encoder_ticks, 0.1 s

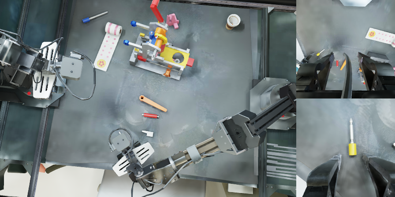R joints 31 56 -45 -30 76 89, -224 89 12, 38 31 -87, 64 -77 0, 38. L joints -16 -40 31 4 86 -18, -37 284 245, 1 -23 -97, 100 1 0, 48. Camera -196 22 919, 19 1 -98, 9 -100 1
2400,2685,1532,1705,2915,3063,38,1867,1596,2397,2096,3024,1848,48

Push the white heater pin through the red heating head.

2393,2681,1525,1691,2913,3064,38,1867,1596,2397,2096,3024,1848,48
